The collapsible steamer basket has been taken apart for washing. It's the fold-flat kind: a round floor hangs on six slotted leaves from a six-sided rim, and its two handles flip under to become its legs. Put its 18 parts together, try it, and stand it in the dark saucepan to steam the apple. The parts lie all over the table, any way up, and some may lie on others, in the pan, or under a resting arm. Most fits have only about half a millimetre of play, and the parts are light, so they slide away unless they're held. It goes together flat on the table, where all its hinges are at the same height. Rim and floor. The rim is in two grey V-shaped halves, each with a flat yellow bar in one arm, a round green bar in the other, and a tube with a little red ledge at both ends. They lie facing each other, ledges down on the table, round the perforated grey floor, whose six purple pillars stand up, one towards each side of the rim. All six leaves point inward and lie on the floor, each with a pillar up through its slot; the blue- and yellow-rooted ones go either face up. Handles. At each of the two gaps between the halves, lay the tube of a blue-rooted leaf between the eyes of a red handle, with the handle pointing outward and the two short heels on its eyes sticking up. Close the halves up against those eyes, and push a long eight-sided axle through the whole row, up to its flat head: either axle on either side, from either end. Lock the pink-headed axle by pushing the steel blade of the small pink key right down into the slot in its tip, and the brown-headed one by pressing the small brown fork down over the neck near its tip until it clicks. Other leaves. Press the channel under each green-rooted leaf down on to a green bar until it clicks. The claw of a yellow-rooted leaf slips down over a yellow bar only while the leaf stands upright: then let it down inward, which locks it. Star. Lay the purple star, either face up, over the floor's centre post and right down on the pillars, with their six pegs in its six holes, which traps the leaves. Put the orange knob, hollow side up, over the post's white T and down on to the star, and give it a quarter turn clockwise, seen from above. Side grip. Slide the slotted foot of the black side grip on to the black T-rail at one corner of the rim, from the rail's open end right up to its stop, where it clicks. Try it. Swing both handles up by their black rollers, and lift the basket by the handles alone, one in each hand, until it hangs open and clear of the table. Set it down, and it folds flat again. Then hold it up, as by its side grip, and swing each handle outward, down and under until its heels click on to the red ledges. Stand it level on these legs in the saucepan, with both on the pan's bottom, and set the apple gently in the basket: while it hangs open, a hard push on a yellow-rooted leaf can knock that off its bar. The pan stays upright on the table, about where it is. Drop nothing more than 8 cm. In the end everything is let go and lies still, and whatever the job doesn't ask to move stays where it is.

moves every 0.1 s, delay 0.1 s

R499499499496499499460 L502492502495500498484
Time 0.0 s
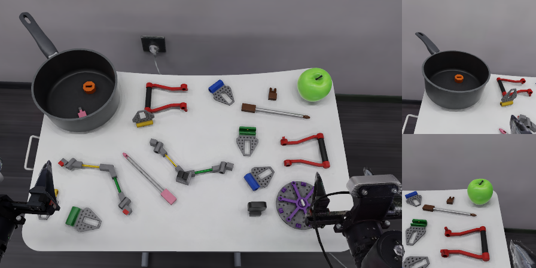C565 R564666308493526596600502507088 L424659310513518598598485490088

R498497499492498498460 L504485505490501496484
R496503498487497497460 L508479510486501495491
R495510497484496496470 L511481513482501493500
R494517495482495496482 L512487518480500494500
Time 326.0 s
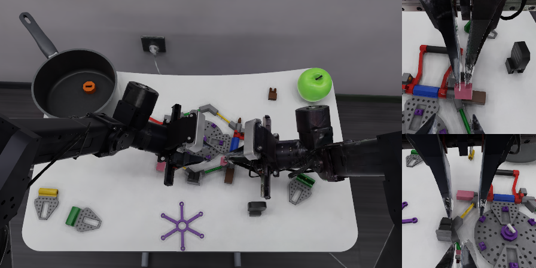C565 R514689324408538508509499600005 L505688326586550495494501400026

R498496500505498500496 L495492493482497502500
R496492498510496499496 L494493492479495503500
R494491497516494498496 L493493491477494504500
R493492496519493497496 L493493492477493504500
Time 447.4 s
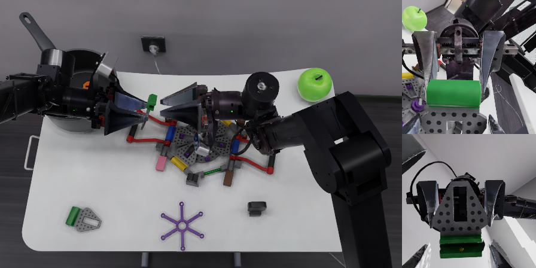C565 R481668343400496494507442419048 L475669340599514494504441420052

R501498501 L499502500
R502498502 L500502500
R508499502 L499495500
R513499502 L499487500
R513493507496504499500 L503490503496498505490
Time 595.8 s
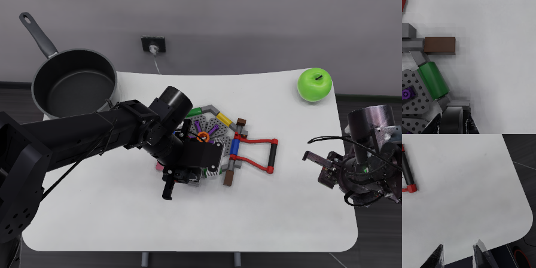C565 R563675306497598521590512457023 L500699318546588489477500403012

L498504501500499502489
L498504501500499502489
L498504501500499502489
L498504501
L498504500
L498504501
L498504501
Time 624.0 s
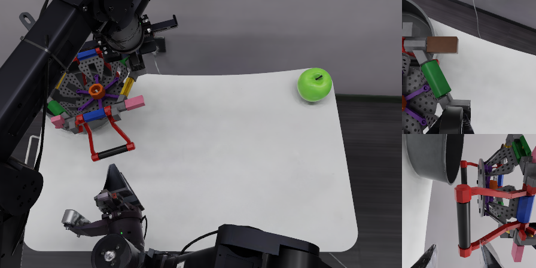C565 R461675315476513596483402509035 L469646360498592538596491528012

R496500509 L499502500
R495500506 L499502500
R495500507 L499502500
R495501508 L499502500
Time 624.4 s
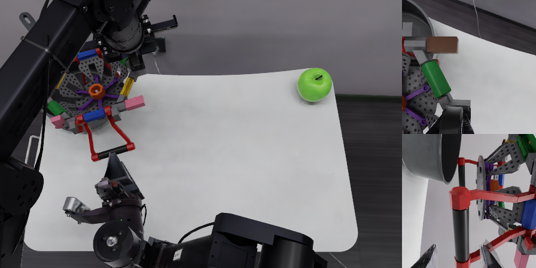C565 R460675318476511596483402507035 L469647360498592538596491528012

R496501508 L499502500
R497501505 L499502500
R497501504 L499502500
R497502505 L499502500
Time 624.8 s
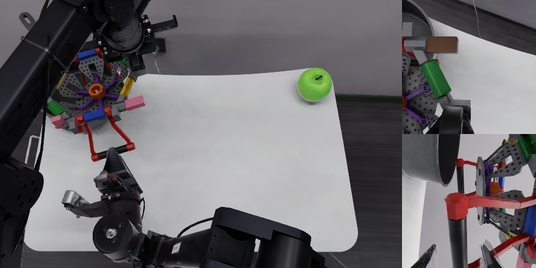C565 R460675321477511597484402507035 L469647360498593538596491528012

R496502505 L499502500
R497501503 L499502500
R498501501
R498501500 L499502500
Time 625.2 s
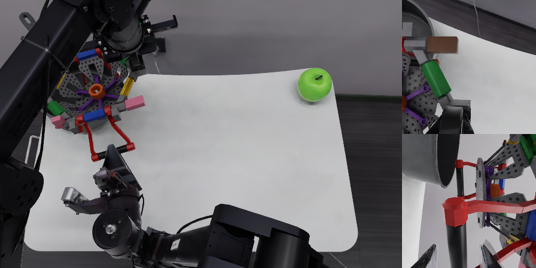C565 R459675322477511597484402507035 L469647360498593538596491528012

R498501500
R497501500500498498465
R498501500500499498465
R499500499500499499479
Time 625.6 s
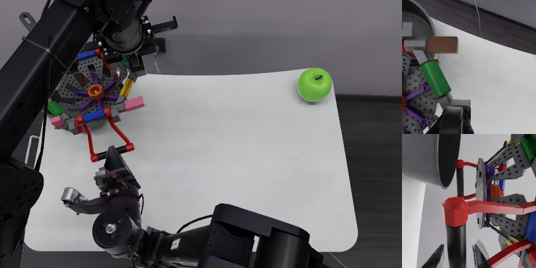C565 R459675322476512596482402507013 L469647360497592538596492528012

R499500500500500500488
R500500500500500500488
R500500500500500500488
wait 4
R499503506
R498506512
R496507515
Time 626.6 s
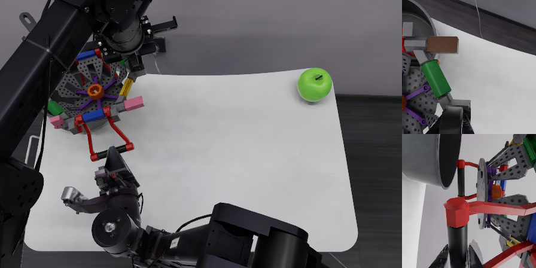C565 R459676324476511596482402507013 L469647360497592538596492528012

R495506517
R495504517
R495503517
R495501515
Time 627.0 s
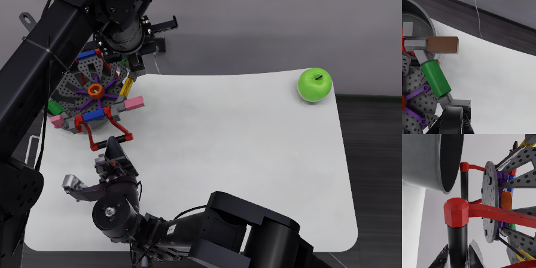C565 R457678331476512596482402507013 L469647360497592538596492528012

R495499513
R496499510
R497499506
R497498505
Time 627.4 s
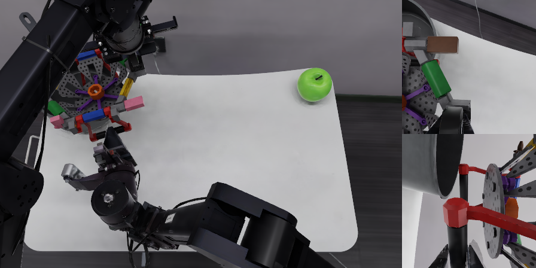C565 R456678335476512596482402508013 L469647360497593538596492528012

R498498506
R497498507
R496497507
R496497507
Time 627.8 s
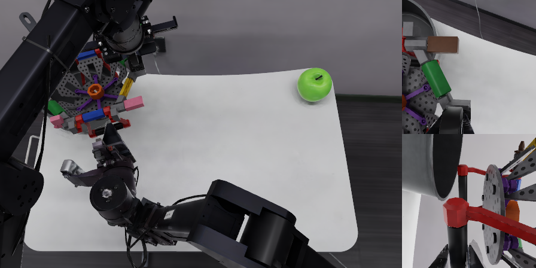C565 R455678337477512596482402508013 L469647360496592539596492528012

R497498504
R498498502 L501501498
R498498501 L501501497
R498498501 L501501497
R498498501 L501501497
R498498501 L500501497
R498498501 L501501497
R498498501 L501501497
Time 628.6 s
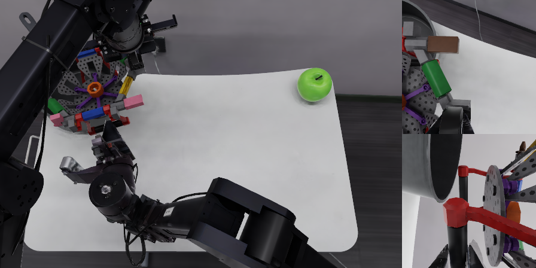C565 R455678338476512596482402508013 L468647361496592539596492528012

R498498501 L501501497
R499498501 L501501497
L501501497
L502501497
L502501497
L502501496
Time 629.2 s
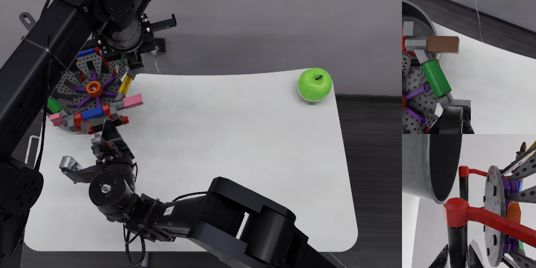C565 R455678338476512596482402508013 L468646361496592540595492529012

L502502496
L502502497
L502502497
L502502496
L502503497
L502503497
L502503497
L502503497
L502502497
L502503497
L502503497
L502502497
L502502497
R501502494 L502503496
R503503488 L502502497
R504502491 L502502497
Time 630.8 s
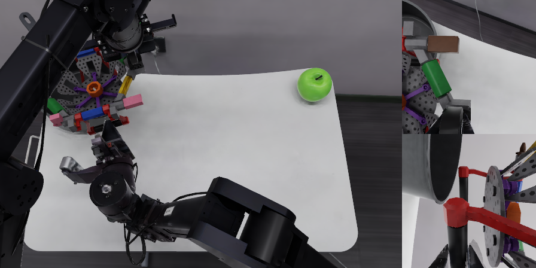C565 R455679337475512596482402508013 L468647360497592538595492529012

R503500496
R503500499500501500524
R503500499500501500524
R502500500500501500519 L500498501
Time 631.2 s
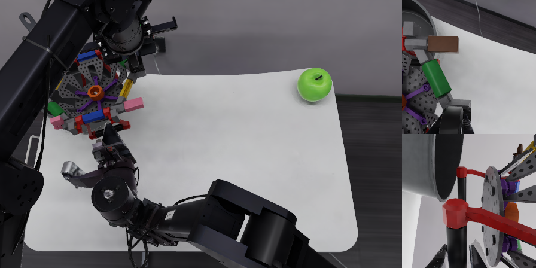C565 R455678336475512596481402507032 L469648359497593537596492528012

R502500500 L498498503
R503500500 L498498503
R503500500 L498498503
R503500500 L497498503
R506499486 L497498503
R509498474 L497498503
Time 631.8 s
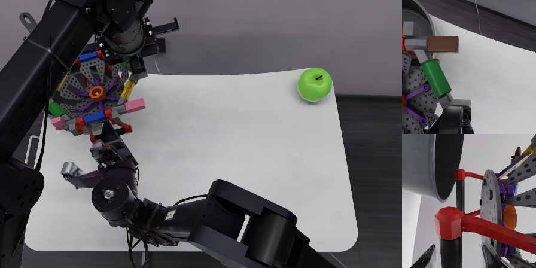C565 R456679335474512596480402507036 L469648359498593537596492528012

R508497469 L498498503
R506497480500502502500 L498497503
R507497486500503502500 L498497503
R508498487500503502500 L498497503
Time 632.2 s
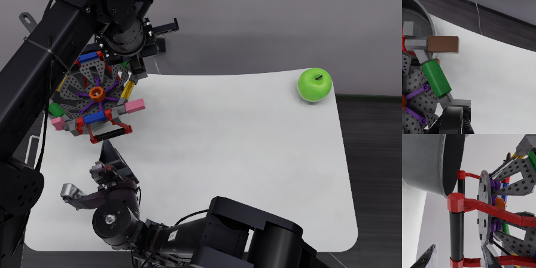C565 R457677325472512595480402507036 L469648359497593536596492528012

R509498488500503501500 L497498503
R506499488 L498498503
R505499490 L498498503
R505500492500503501500 L498498503
